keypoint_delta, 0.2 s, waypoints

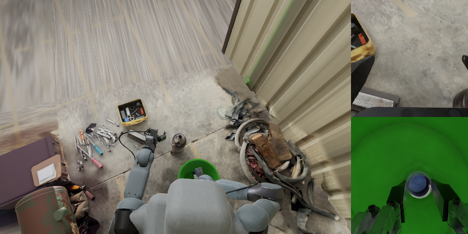R 167 1565 220, -5 98 17, 96 0 27, 32. L -106 1360 529, 17 59 79, 98 0 -22, 101. Camera 1591, 1 91 42, 100 -1 0

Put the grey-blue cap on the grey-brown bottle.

R501485498530500508469500491
